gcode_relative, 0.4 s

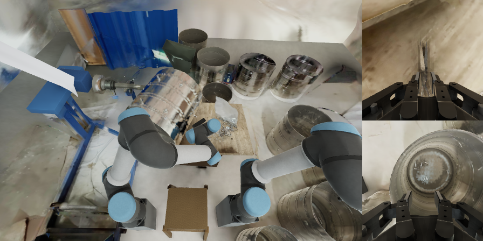R 13 -857 69, 0 0 -100, -22 -98 0, 40. L 453 -96 33, 28 21 -94, 59 -81 0, 18. Camera -126 40 1070, 57 -2 -82, -3 -100 0

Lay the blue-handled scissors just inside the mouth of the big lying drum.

T1 G91 G1 X0.0 Y0.0 Z0.0 A0.0 B0.0 C0.0 S39.7
T2 G91 G1 X-3.6 Y-2.0 Z11.8 A-0.2 B0.1 C0.0 S0.0
